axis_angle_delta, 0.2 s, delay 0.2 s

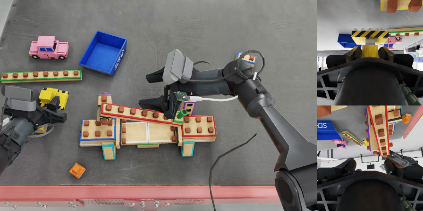R 368 -15 205, 16 87 -47, -97 23 9, 56. L 406 268 98, 84 -17 -51, 19 98 -2, 31. Camera -6 -4 840, 46 -5 -88, -4 -100 3

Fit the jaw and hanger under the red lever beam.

right position: 3.3 -3.3 1.3; rotation: 0.13 -0.04 -0.99 12.0; gripper: 5.8
left position: -2.0 -2.3 4.0; rotation: -0.47 -0.82 -0.33 9.7; gripper: 0.0
